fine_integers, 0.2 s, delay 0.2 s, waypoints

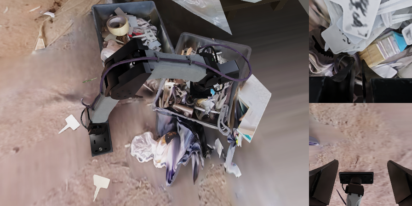R 277 -277 300, 45 0 -89, -2 -100 -2, 87. L 411 262 30, 9 29 -95, 96 -28 1, 11. Camera 198 -13 772, 5 36 -93, 97 -22 -3
27687,-27734,29963,-30462,420,-7258,8700,41098,26236,2954,-23530,-17597,-3742,1088

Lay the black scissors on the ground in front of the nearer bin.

27683,-27733,29965,-30462,419,-7258,8700,41530,25868,5006,-24711,-18493,-2318,0
